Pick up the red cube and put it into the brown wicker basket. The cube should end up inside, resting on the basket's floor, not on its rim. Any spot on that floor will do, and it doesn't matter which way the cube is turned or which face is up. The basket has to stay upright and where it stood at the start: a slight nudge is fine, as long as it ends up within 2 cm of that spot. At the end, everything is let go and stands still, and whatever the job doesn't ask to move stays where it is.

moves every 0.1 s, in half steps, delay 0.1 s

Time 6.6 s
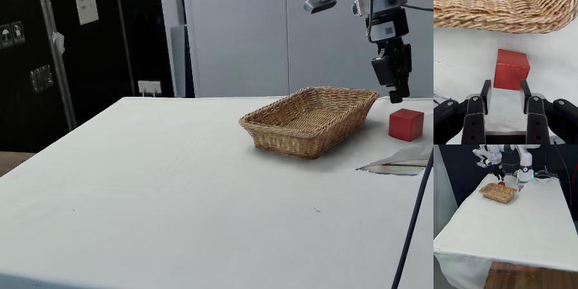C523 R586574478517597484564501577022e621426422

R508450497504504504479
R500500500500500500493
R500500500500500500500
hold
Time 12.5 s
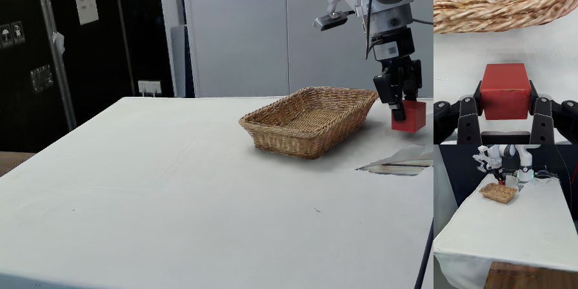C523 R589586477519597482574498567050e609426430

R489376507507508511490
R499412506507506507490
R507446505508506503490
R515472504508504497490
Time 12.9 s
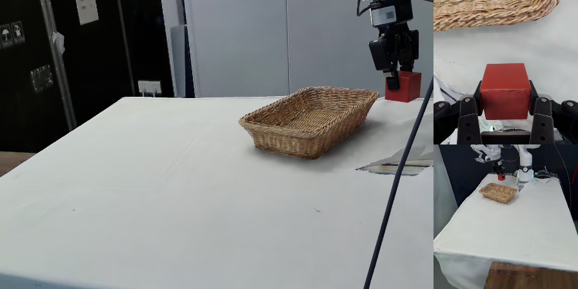C523 R586571477512597481575503566050e629427418

R519486504505504495490
R520490502505504493490
R521490504505504495490
R517488504505504495490
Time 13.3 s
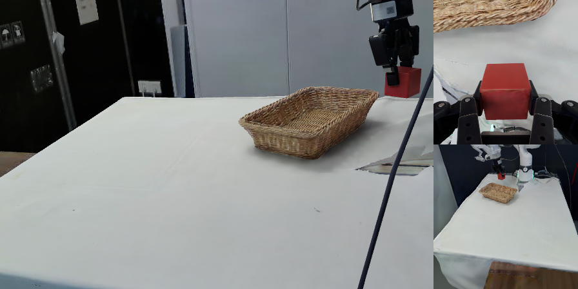C523 R587570477513597482576502565050e632428416

R508488501
R502490498
R498494496
R498496496
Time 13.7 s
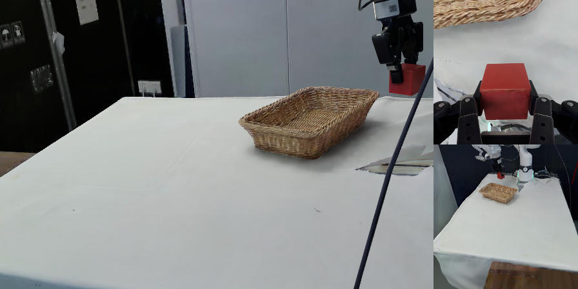C523 R588568478514598484577499564050e633428414

hold
hold
hold
R500504502
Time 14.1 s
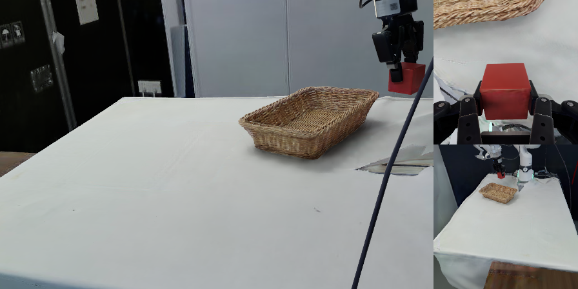C523 R588568477513598484577500564050e634428413

R500504502
R500504502
R500504502
R500504502
R500504502
R477498509
R453492514
R410486525
R371482533
R344490542
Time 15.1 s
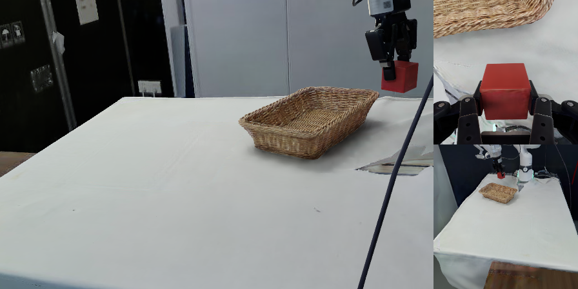C523 R582566478512598485577501564050e633428415

R333500550
R337522551497500492490
R343542555499500492490
R371570549499500492490
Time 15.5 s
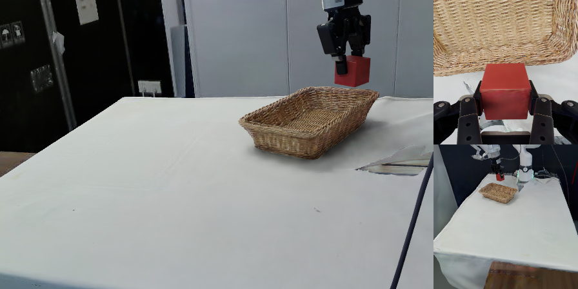C523 R559563482510598484577502564050e618426424

R395590547499498494490
R430602538
R456604533
R473594527
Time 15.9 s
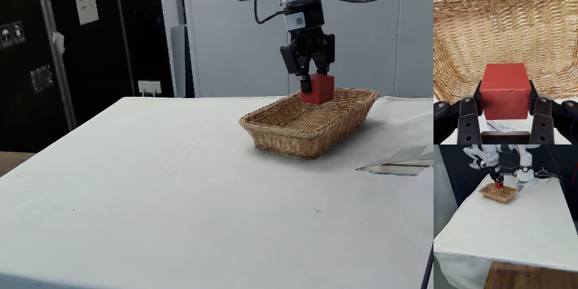C523 R545574485513598483577501564050e593428430

R480582520
R482562518
R484548516
R486532518
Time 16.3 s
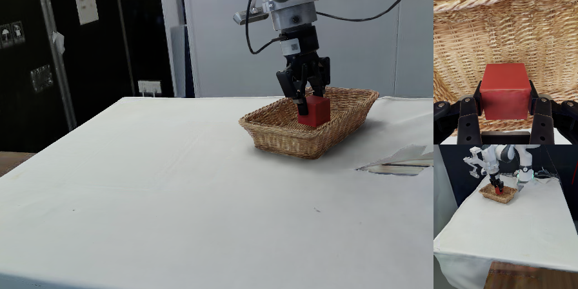C523 R544585486515597483577499564050e580432433

R488520518
R488512518
R488510518
R488510516
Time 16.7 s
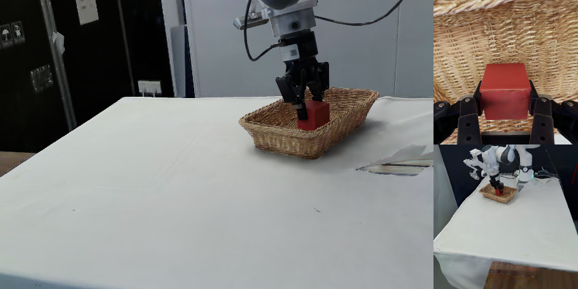C523 R543587486516597484577499564050e577434434

R489510513
R491510513
R495510511
R497508506
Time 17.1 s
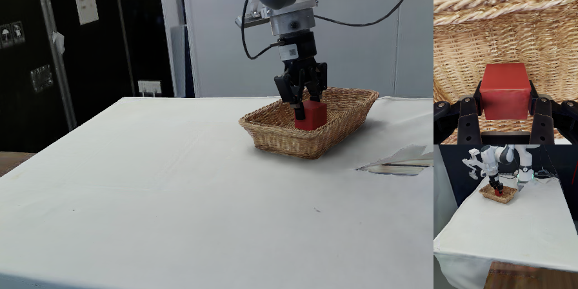C523 R542588488513598483577501564050e576434434

R498504502
hold
hold
hold
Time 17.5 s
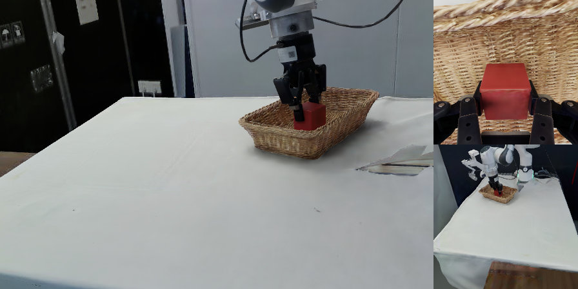C523 R542588488514598484576500565050e574435435

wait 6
R502496498500500500539
R502496498500500500539
R502494498500500500539
R502494498500500500529
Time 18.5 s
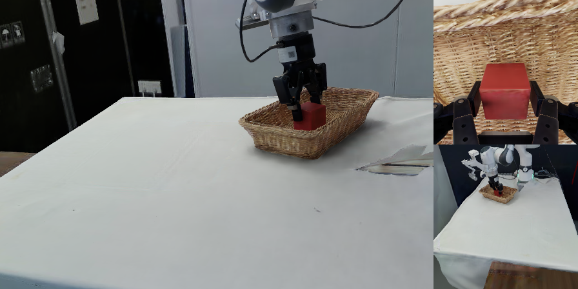C523 R542588488514598484576500565066e575435435

R502480498500500500516
R502466498
R502440498
R504416496
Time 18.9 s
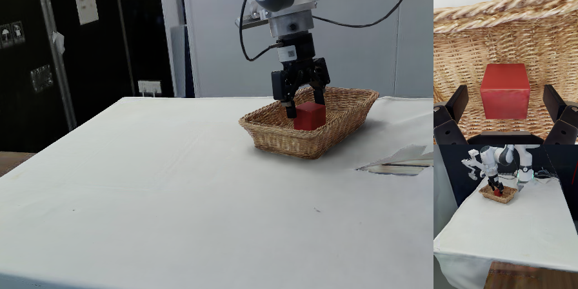C523 R542588489513598484576501565089e576434434

R503388494
R503370490
R503372488
R507384487
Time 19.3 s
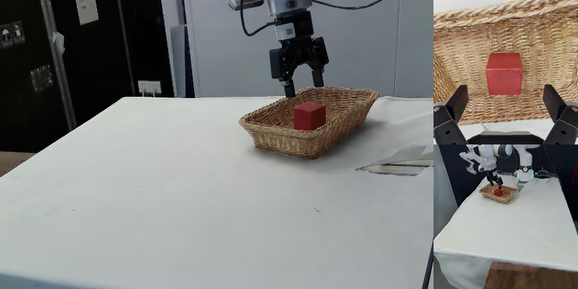C523 R541575490513598483576501565089e586430432

R509420487
R513454490
R515482492503502494500
R517496494503500492500
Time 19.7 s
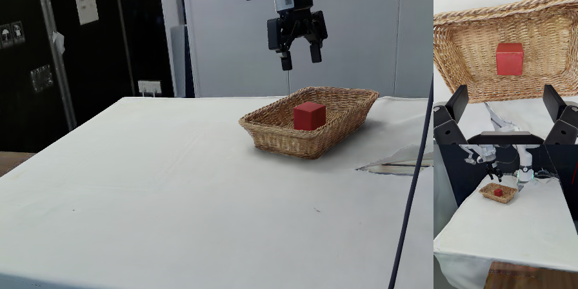C523 R540563489510598483576504565089e597427429

R517500492503500492500
R515500494503500492500
R511498495501500494500
R505496495
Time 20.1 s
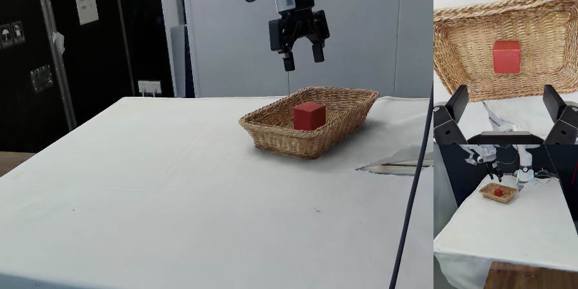C523 R541563489513598484576500565089e598426429

R504494498
R502494500
R500494500
R500494500
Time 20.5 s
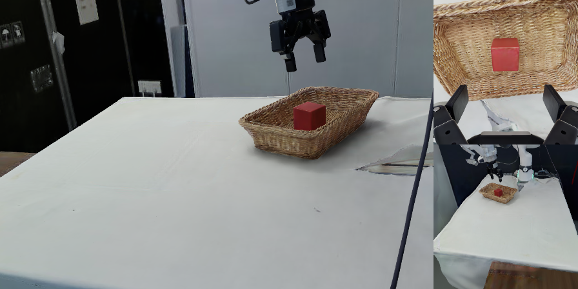C523 R542563488514598484576500565089e598426429

R498496498
hold
hold
hold
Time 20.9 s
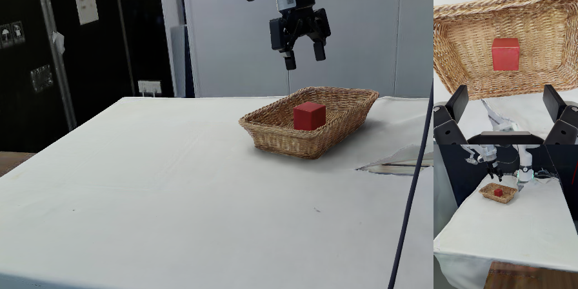C523 R542562488513598484576500565089e599426429

hold
hold
hold
hold
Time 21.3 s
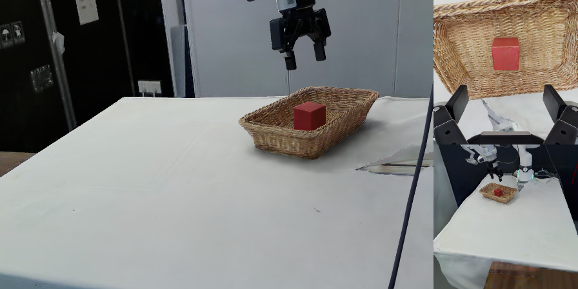C523 R542562488514598484576500565089e599426429

hold
hold
hold
hold
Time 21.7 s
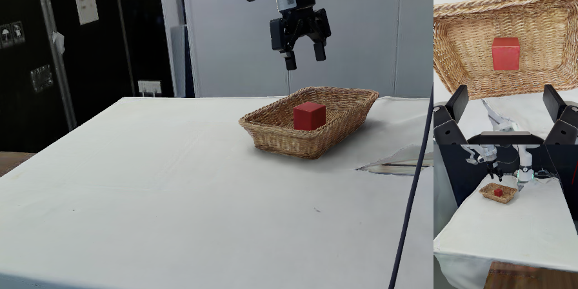C523 R542562488514598484576500565089e599426429

hold
hold
hold
hold
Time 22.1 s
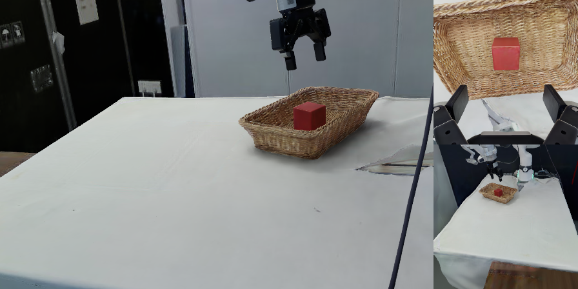C523 R542562488514598484576500565089e599426429

done
